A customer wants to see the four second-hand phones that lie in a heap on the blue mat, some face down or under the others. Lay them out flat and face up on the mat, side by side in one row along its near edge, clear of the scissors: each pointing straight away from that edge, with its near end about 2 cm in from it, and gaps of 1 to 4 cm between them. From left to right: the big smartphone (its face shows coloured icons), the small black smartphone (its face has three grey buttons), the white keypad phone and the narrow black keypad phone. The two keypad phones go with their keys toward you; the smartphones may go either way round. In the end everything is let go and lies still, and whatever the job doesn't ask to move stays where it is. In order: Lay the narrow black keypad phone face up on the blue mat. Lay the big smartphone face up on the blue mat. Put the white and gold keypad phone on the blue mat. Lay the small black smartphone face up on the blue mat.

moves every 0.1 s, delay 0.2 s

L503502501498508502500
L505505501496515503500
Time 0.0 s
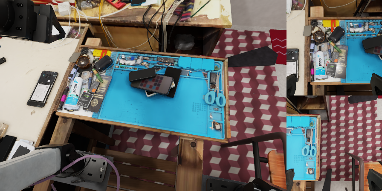C566 R580563295507587548598501483090 L435564323509588546598500481090

L512511503494522504495
L519513504494525504495
L527517506495527504494
L533520507495529504500
L536525508495528503495
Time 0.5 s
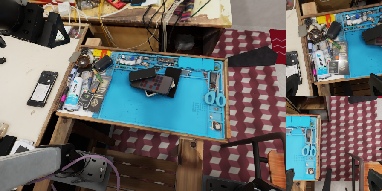C566 R580563295507587548598501483090 L437569324512592538593502464085

L536529509495526503500
L529525508497520501500
L529524509498519501500
L530524510498519500500
L530524510498518500500
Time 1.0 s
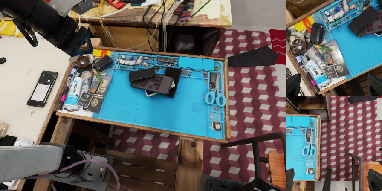C566 R580563295507587548598501483090 L449579326517595525578503437080

L532528510497519500494
L532529510497519500494
L532527509498519500500
L533530509497519500500
L533531508497520499500
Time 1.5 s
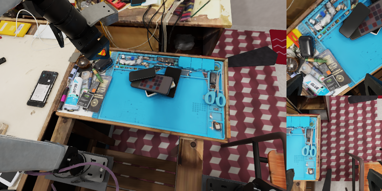C566 R580563295507587548598501483090 L460589330519597517562501421075

L531528507497518499500
L531529507497520499500
L531529506497521499500
L527524505497519498500
L525520505497518498500
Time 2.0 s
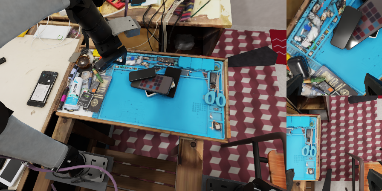C566 R580563295507587548598501483090 L471602333520598508543498410075

L522514506498517497500
L521511505499516497500
L519511502498515497500
L514506500498511497500
L512505500498510497500
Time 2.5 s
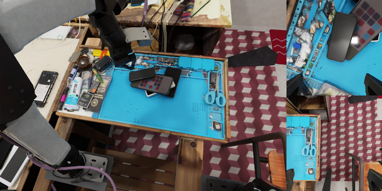C566 R580563295507587548598501483090 L477611334520598500525495403075

L511504499498510497500
L511505499497511498500
L512507498497511498500
L512507498496511498500
L511507496496511498500
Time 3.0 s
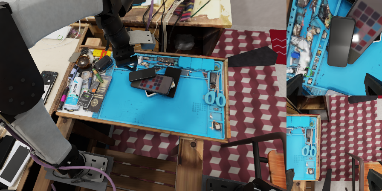C566 R580563295507587548598501483090 L480614335520598497514494401075

L509504496496509498500
L507501494496506498500
L506499493497504498500
L506498493497503498500
L506499494497502498500
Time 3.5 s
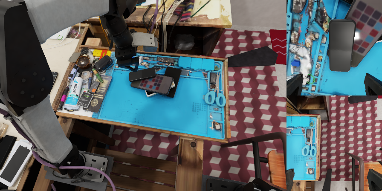C566 R580563295507587548598501483090 L481617336519598495506493400075

L506499494497502498500
L505499495497502498500
L503499496497501499500
L501500497
L500501498
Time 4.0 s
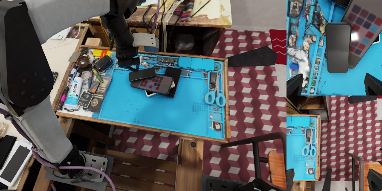C566 R580563295507587548598501483090 L482616335521598493504492400075

hold
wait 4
L504511499
L507521496499499501500
L509530495
L507533495
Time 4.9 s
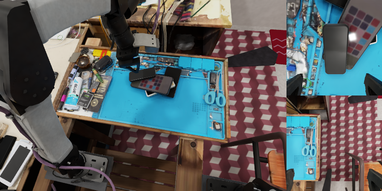C566 R580563295507587548598501483090 L483617334521597491503490401075

L505529498
L504522501
L504518502501497500500
L503513501
L501513500
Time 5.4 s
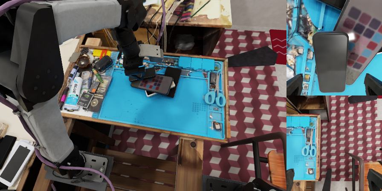C566 R580563295507587548598501483090 L486627332520597489502488401075

L500512498
L500513498
L500514498
L500515498
L500512498
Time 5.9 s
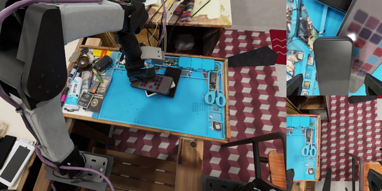C566 R580563295507587548598501483090 L487630332520597489503489401075

L499509498
L499506498
L498505498
L498505497
L498505497
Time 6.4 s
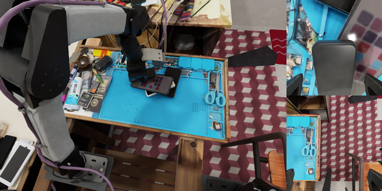C566 R580563295507587548598501483090 L488632333520597490503489401075

L498504498
hold
hold
hold
hold
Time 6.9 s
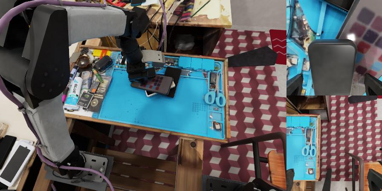C566 R580563295507587548598501483090 L488633332520597489504488401075

hold
L499499500500500500460
L499500500500500500460
L499499500500500500477
L499499500500500500488
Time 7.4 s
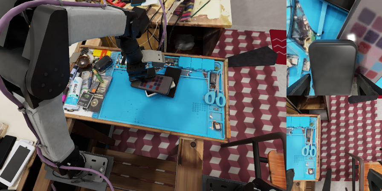C566 R580563295507587548598501483090 L488633332520597489505488401051

L499499500500500500488
L499500500500500500488
L499488500
L499476500500498499490
L500471500501492495490
L502467502503485491490
L506465504505480487490
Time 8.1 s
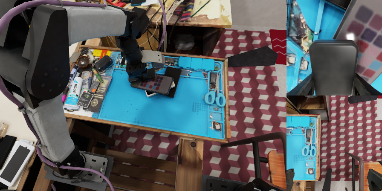C566 R580563295507587548598501483090 L487633331519597488505486401046

L507466504504477484490
R498501500506502505500 L509469507504475482490
R497501501511505511500 L511470508503475481490
R492502501516506516500 L512469508502476480490
R488498504520507519500 L514466509502476478490
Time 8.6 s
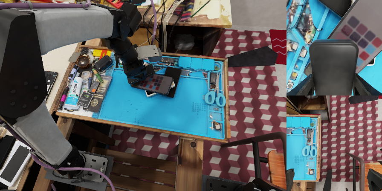C566 R580564295506587549598503482090 L487625328531595494526485405046

R481498507521505520495 L515465509502477477490
R478498509521504522495 L515465507501478477490
R474499510520503523495 L517464508501479476490
R473500510520502524500 L517463508500479476490
R469501511519501525500 L517462507499480475490
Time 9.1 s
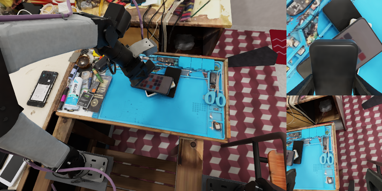C566 R575568294493576565593529476085 L489619327549587503549475416046

R468501511518500526500 L518461507499481474490
R465501511517499526495 L518460507498482473490
R463501511516497526495 L518459507497483473490
R459501511515495527495 L518458507497485472490
R459501511514494527500 L519457506496486472490
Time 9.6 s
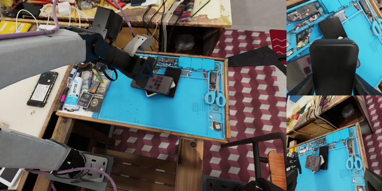C566 R564575296474559577578560480080 L492613324566575511560457433046

R459501510512493527500 L519457505495488471490
R458500510511492527500 L519456505495489471490
R459498510510491526495 L519455504495491471490
R459497510510490526495 L519454503494492471490
R461495510509489525500 L519453502494494471490
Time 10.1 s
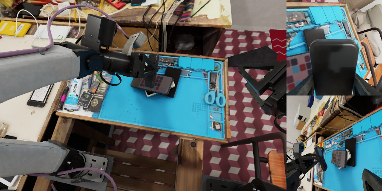C566 R547583297452540578554584491075 L496607322580558515557433453046

R461494510508487524500 L519453501494496471490
R464491511507486523500 L518453500493499471490
R467491509506486521500 L517453500494501473490
R477485506507489516500 L514458501498502478490
R480481504508489513500 L512463500498503480490
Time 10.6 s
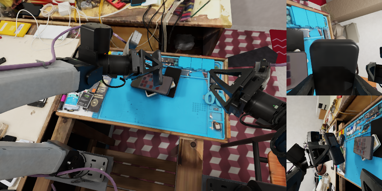C566 R532590300432522569526596495072 L500601321591537516540412474046

R482480504509489512500 L511470499497504482490
R482487502506488511500 L510474498496505484490
R485490500504490509500 L509475498499505486490
R488487499505490507500 L508474498500505487490
R488487499505489507500 L507475497500506488490
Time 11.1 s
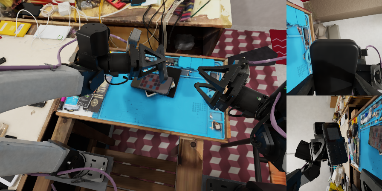C566 R525591303421510560509599496072 L503596320597522512523404487046

R488490500503488507500 L507477497499507488490
R488490501502488507500 L506478497498507488490
R491485501504491505500 L505480498501505490490
R494484501506494503500 L504479497498508489490
R496486500507496501500 L504479497494510487490
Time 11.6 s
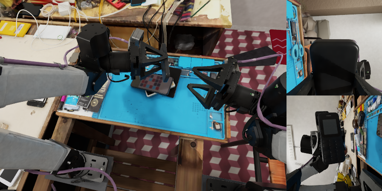C566 R521592303414504550500600493072 L505593320599513506513401497046

R497490500505498500500 L503481498496509489490
R498492501504498500500 L502480499501506491490
R498493502504499500500 L501475499507504493490
R499494502504499500500 L501477501510502494490
R499497501 L501481502509502495490
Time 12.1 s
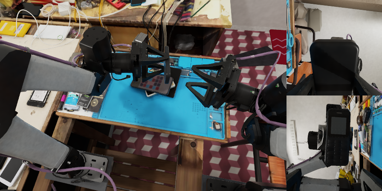C566 R520589303412501547498600496072 L507593318600505497505401511046

L500483503509501496490
L500485503508501496490
L500489503507500497490
L500493503504499498490
L499497503
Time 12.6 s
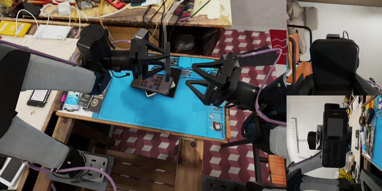C566 R520588303411499546498600499072 L507589318600501495501400506046

L499500502
L500501502
L500501502
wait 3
R491499503500501499500
R482498506
R477497509501502498500
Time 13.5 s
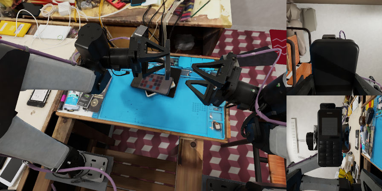C566 R520588303411499546498600499072 L507588318600500495500400502046

R481497513502504498500
R486500514502506498500
R490501513501506498500
R492503512500505499500
R494502511500504499500
